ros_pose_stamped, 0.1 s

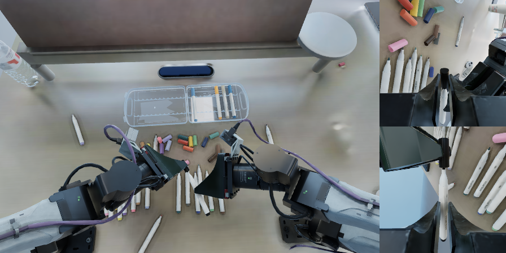R 116 -33 112, 15 89 -43, 20 -46 -87, 11. L 174 17 110, 56 -67 -50, 23 -45 86, 11. Camera 80 4 646, 35 -3 -94, -5 -100 1
right_pose: {position: {x: 0.1156, y: -0.0327, z: 0.1119}, orientation: {x: -0.845, y: -0.045, z: -0.117, w: 0.519}}
right_gripper: {position: 0.0108}
left_pose: {position: {x: 0.1739, y: 0.0174, z: 0.1099}, orientation: {x: 0.828, y: 0.249, z: 0.198, w: 0.461}}
left_gripper: {position: 0.0109}

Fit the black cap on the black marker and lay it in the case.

right_pose: {position: {x: 0.1155, y: -0.0327, z: 0.1119}, orientation: {x: -0.845, y: -0.045, z: -0.118, w: 0.520}}
right_gripper: {position: 0.0000}
left_pose: {position: {x: 0.1737, y: 0.0154, z: 0.1107}, orientation: {x: 0.829, y: 0.246, z: 0.194, w: 0.463}}
left_gripper: {position: 0.0000}
